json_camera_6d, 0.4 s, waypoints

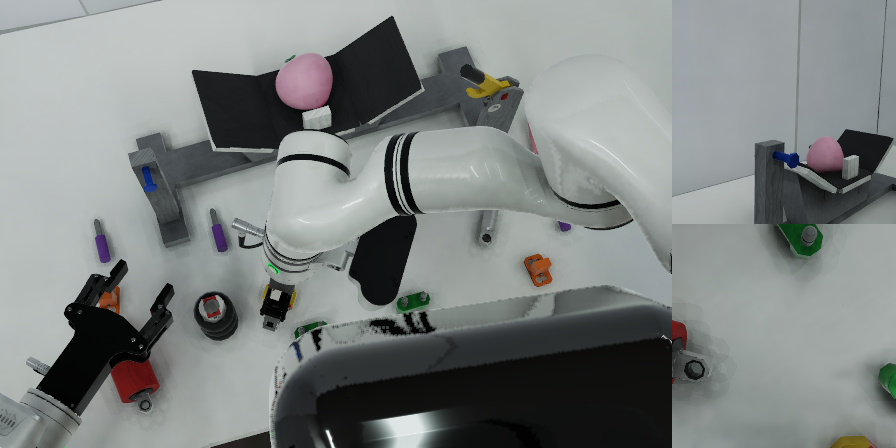R -61 77 944, -13 33 94, -29 89 -35, 50. L -195 63 837, 45 -75 48, 89 42 -17, 48. Camera 922, 0 -37 -93
{"right": {"position": [-0.061, 0.077, 0.944], "rotation": [0.949, 0.314, 0.017, -0.289, 0.890, -0.353], "gripper": 0.050}, "left": {"position": [-0.195, 0.063, 0.837], "rotation": [0.074, -0.506, -0.860, 0.891, 0.421, -0.170], "gripper": 0.048}}

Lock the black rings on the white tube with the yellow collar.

{"right": {"position": [-0.062, 0.077, 0.944], "rotation": [0.950, 0.311, 0.022, -0.283, 0.891, -0.354], "gripper": 0.000}, "left": {"position": [-0.195, 0.063, 0.837], "rotation": [0.073, -0.506, -0.860, 0.892, 0.419, -0.171], "gripper": 0.048}}
